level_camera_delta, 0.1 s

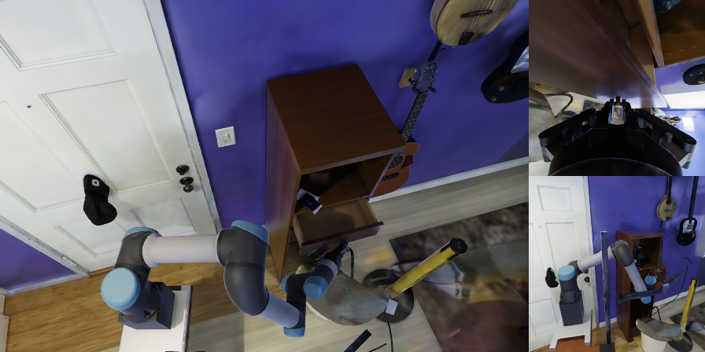R 331 1379 488, 53 46 71, 52 -84 15, 15. Camera 1325, 0 86 51, 100 0 0

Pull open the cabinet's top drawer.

R504499478500500500486
